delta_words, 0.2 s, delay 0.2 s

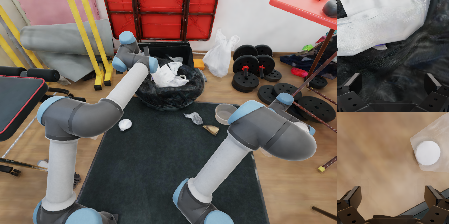R 618 904 603, 0 100 0, -61 0 -79, 85. L -161 666 900, 16 94 32, 16 29 -94, 85. Camera 953, 0 77 64, 100 -1 0

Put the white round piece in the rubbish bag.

R right 0 tipaway 0 L left 28 up 54 near 54 tipaway 0 open 1
